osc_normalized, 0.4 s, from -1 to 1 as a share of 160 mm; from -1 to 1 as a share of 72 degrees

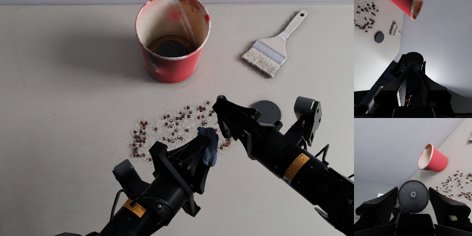R 258 -91 261, 72 66 -23, 5 -37 -93, 74. L 195 -46 271, 79 -61 -11, 36 32 88, 25. Camera -2 -8 850, 40 1 -92, 0 -100 -1

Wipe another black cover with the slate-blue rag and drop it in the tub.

[0.275, 0.119, -0.077, -0.121, -0.030, 0.011, 0.36, -0.021, 0.099, -0.006, 0.001, 0.002, -0.001, 1.00]
